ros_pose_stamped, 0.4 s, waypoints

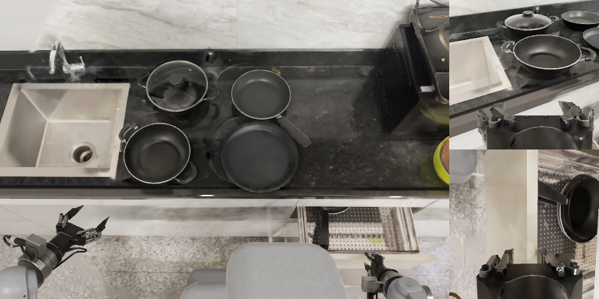R 216 -437 247, 47 0 -88, 88 1 47, 37. L 298 441 535, 76 -31 -58, -37 -93 1, 88. Camera 25 33 1555, 43 2 -90, 1 -100 -2
right_pose: {position: {x: 0.2157, y: -0.4374, z: 0.2472}, orientation: {x: 0.682, y: 0.691, z: 0.168, w: 0.173}}
right_gripper: {position: 0.0373}
left_pose: {position: {x: 0.2979, y: 0.4411, z: 0.5345}, orientation: {x: 0.873, y: -0.167, z: 0.450, w: 0.090}}
left_gripper: {position: 0.0878}

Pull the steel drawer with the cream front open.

right_pose: {position: {x: 0.0915, y: -0.4351, z: 0.2421}, orientation: {x: 0.688, y: 0.689, z: 0.159, w: 0.163}}
right_gripper: {position: 0.0342}
